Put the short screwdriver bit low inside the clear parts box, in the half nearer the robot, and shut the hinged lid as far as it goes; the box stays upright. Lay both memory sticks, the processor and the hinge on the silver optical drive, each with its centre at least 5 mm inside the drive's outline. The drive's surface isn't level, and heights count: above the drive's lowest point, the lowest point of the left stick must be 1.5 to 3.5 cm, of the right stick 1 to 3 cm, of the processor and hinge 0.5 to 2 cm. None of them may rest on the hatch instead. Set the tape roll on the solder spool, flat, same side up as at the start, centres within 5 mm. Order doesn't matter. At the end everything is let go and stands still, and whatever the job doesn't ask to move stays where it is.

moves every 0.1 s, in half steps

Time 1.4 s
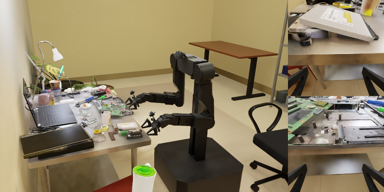C520 R464710759412537469467501595099e575707807 L500710651411536471468497595099e618707679

R512480502501498498500 L512486489 B500500499
R525464502503498497500 L528474480
R523450499511490493500 L540454467
R520460496520482484500 L550452458
R509460492523478482500 L552452458
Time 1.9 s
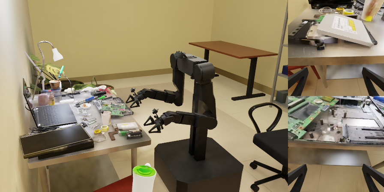C520 R469705759421551468460495591099e572706810 L506702647411537473469496595099e622706675

R499448483520476485500 L549450459
R499448478520476485500 L549448459
R502454482521476486500 L549450459
R502456482521478486500 L549450459
R501458484522478484500 L549450461
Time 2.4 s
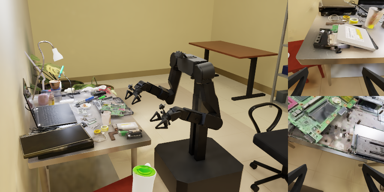C520 R471696755438571465441488580099e552701816 L517690639411537473469496595099e630703668

R502458482520476484500 L549450461
R499458483522478484500e398452529 L549450461
R501462484523478482500e351384600 L549450461
R500468487527476482500 L549450461
R497474503538474487500 L549450461
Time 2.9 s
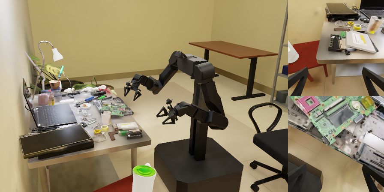C520 R472687750459586468424488564099e523679830 L527678631411537473469496595099e637697661

R502474486529476482500e372332538 L549450461
R506480481528476480500e390344508 L547450461
R496478494531480483500 L547450461
R494480492529482482500 L549450461
R496482486527482482500 L549452461
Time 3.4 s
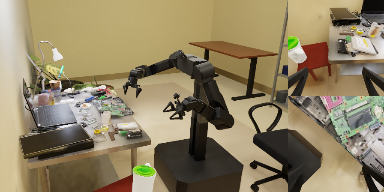C520 R476680744482596481410492543099e499643831 L537666623411537473470496595099e644691653

R492480485527482482500 L546452462
R493478483527482482500e452378446 L546452462
R494480479524482485500e461392441 L529470476
R492480480523484487500 L513490487
R490492491513494492500 L505502497
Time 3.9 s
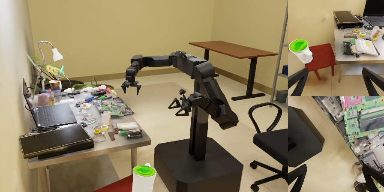C520 R477675740499600498404500527099e489620820 L544659617411536472469497595099e648686649

R489498496 L504504499
R495504503e499490496 L503504499
R497504503 L503504499
R494500504 L503504499
R495498503
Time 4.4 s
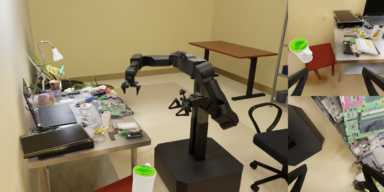C520 R477676740499600499404500526099e488617818 L544659617411537472469497595099e649685649

R496498501
hold
B505501499
B509503499
B514504500
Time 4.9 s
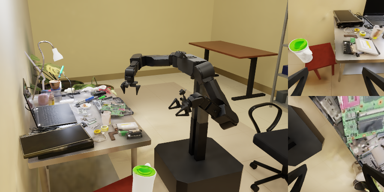C520 R476675739499600499404500527099e488617818 L543659617411537472469497595099e648685649

B518505500
B520506500
B520507500
B520507500
B520507500
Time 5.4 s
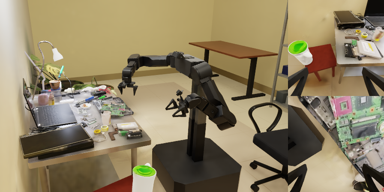C520 R471675737499600499404500527099e483617815 L539659614411537472468497595099e644685646

B520507500
B520507500
B520507500
B520507500
B520507500
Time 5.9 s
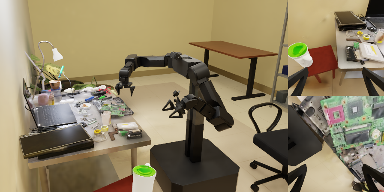C520 R465675733499600499404500527099e478617811 L533659610411537472468497595099e638685642

B520507500
B520507500
B520506500
B520506500
B520506500
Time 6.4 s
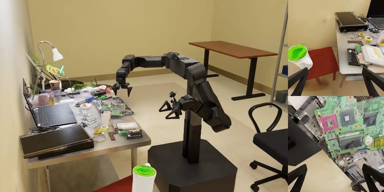C520 R460675729499600499404500527099e472617808 L528659607411537472468497595099e633685639

B520507500
B520507500
B520507500
B520507500
B520507500
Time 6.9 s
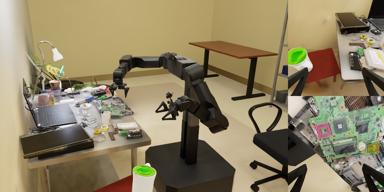C520 R455675726499600499404500527099e468617804 L523659603411537472468497595099e628685636

B520507500
B520507500
B520507500
B520507500
B520507500
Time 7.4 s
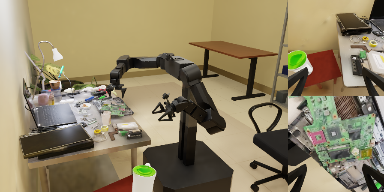C520 R449675722499600499404500527099e462617800 L517659600411537472468497595099e622685632

B520507500
B520507500
B520506500
B520506500
B520506500
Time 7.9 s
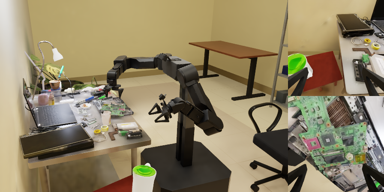C520 R444675719499600499404500527099e456617797 L512659596411537472468497595099e617685628

B520507500
B520507500
B520507500
B520507500
B520507500
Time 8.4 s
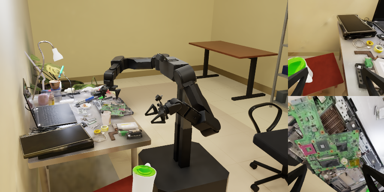C520 R439675715499600499404500527099e451617793 L507659593411537472468497595099e612685625

B520507500
B520507500
B520507500
B520507500
B520507500
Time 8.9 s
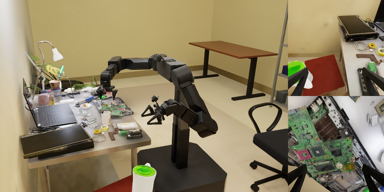C520 R434675712499600499404500527099e446617790 L501659589411537472468497595099e606685621

B520507500
B520507500
B520506500
B520506500
B520506500
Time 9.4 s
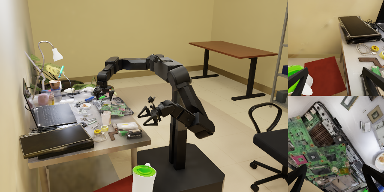C520 R428675708499600499404500527099e441617786 L496659585411537472468497595099e601685617

B520507500
B520507500
B520507500
B520507500
B520507500
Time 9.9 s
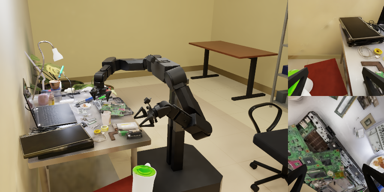C520 R423675705499600499404500527099e435617783 L491659582411537472468497595099e596685614

B520507500
B520507500
B520507500
B520507500
B520507500
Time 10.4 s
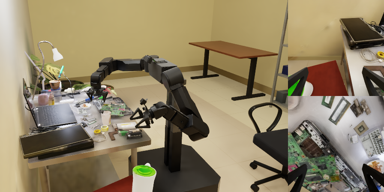C520 R418675701499600499404500527099e430617779 L486659578411537472468497595099e591685610

B520507500
B520507500
B520506500
B519506500
B519506500
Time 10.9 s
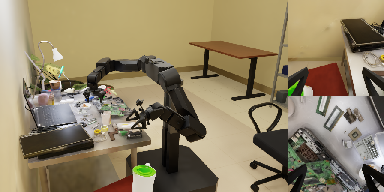C520 R412675697499600499404500527099e425617776 L480659575411537472468497595099e585685607

B519507500
B520507500
B520507500
B515506500
B511504500
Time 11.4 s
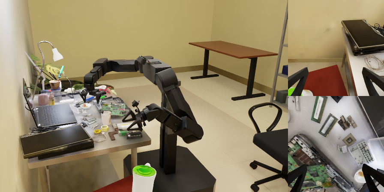C520 R407675694499600499404500527099e420617772 L475659571411537472468497595099e581685604

B506503500
hold
hold
hold
hold
R499524504500496500460
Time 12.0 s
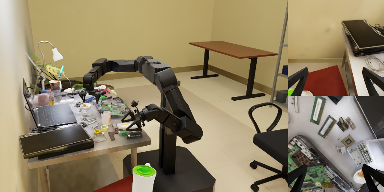C520 R407675694499600499404500527099e419617772 L475659571411537472468497595099e580685603

R498548506500490500460
R496572511503490499460e498506493
R498588518503490497460e497506489
R495586522507488498467
R491576516504490501482
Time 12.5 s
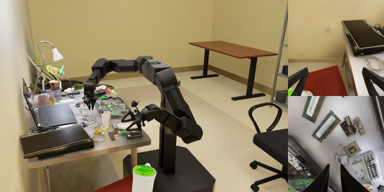C520 R406690695498600499401499515017e419619770 L475659571411537472468497595099e580685603

R494570511503494499500
R505564510504496495500e495512484
R501534503e495498484
R500512500
R496498494
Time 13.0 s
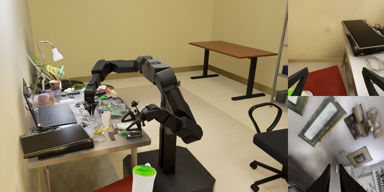C520 R406701698500600501401500512015e418621768 L475659571411537472468497595099e580685603

R496496492
R498498493
R500498494
R499498496
hold
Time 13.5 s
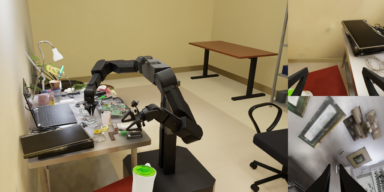C520 R406701697500600501401500512015e418621768 L475659571411537472468497595099e580685603

hold
R497502497
R493506496
R494512498
R497518501
R504522506e498496493
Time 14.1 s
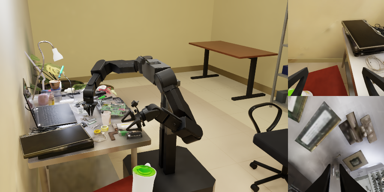C520 R405701696500600499401500512015e418621767 L475659571411537472468497595099e580685603

R506522506e497494491
R507516511
R505514510
R505514510
R506514508
R505514510
R506514508
R505514510
R505514510
R505506510
R505498510
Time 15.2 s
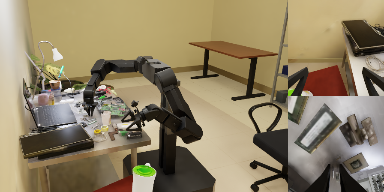C520 R405702695499600499401500512016e417620766 L475659571411537472468497595099e580685603

R507502511
R505502510
R505508510
R507514511
R507514511e501494498
R507512511e499494497
R508512513
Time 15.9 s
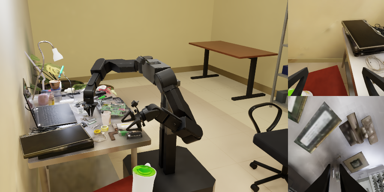C520 R405702696499600499401500512016e417618766 L475659571411537472468497595099e580685603

R507512511
R510512509
R509512511
R508510509
R505510510
R505504510
R504500512
R506502513
R507504511
R509508511
R508514513
R508514513
R508510513
R508510513
R508510513
R508510513
R508510513
R508510513
R507510511
R506510513503500499483
R507510511503500499483
R502510513503502499494
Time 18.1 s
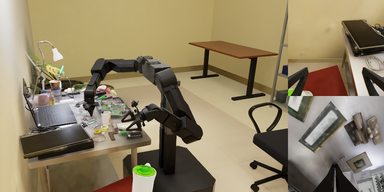C520 R406702696500600498401500511002e417618766 L475659571411537472468497595099e580685603

R498510512
R498510512
R498508512
R498510512
R498510512
R498510512
R498510512
R498510512
R498510512
R498510512
R498510512
R498510512
R498510514
R498510512
R498510512
R498510512
R498492506
R500476500
R498454499
R493434496
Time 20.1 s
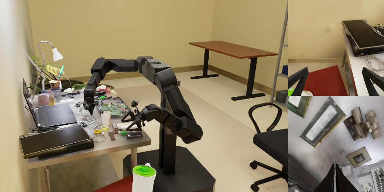C520 R406700697501600502401501512002e417617766 L475659571411537472468497595099e580685603

R479434508497488503498
R464442520495476503498
R444462534497474503498e510462520
R426476545496476505498e508470515
R429490544500478506498
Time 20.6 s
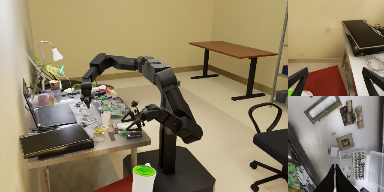C520 R399690704502600500401502486002e419609770 L475659571411537472468497595099e580685603

R443500538501484504498
R461512521499494504498
R476520509
R488516504
R497512503
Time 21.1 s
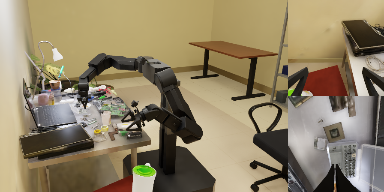C520 R393692707500600500402500482002e419609770 L475659571411537472468497595099e580685603

R498504499
hold
hold
hold
hold
hold
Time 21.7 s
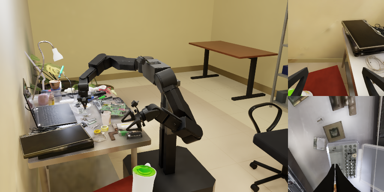C520 R393693708500600500402500482002e419610770 L475659571411537472468497595099e580685603

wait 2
R496510499501498498498
R492522497501496498498
R492530497
R500530494
R501522496
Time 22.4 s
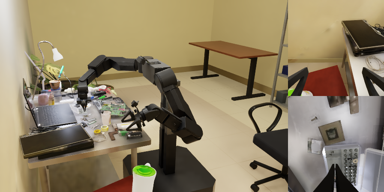C520 R391698708501600500402501481002e418612769 L475659571411537472468497595099e580685603

R501516496
R500508494
R502502494
R502500494500498500514
R502500494499498502507
